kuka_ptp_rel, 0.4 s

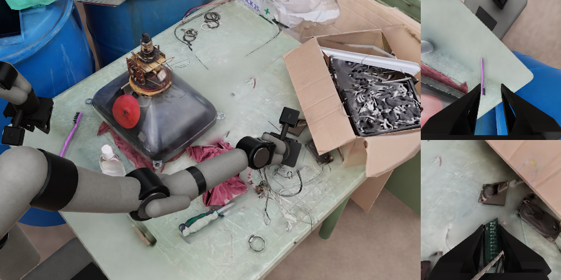R joints -32 4 10 -49 -18 29 -37, 673 -248 13, 64 27 -72, 38 -92 0, 29. L joints -99 76 -121 -132 -26 -2 -51, 215 185 117, 3 0 -100, -58 82 -1, 37. Camera 5 -628 1086, 41 41 -82, 70 -71 0

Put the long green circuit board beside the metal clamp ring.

R: PTP_REL {A1 2.45, A2 1.95, A3 -2.81, A4 -7.42, A5 2.73, A6 4.80, A7 -0.28}
R: GRIP(24.4)
L: GRIP(38.5)
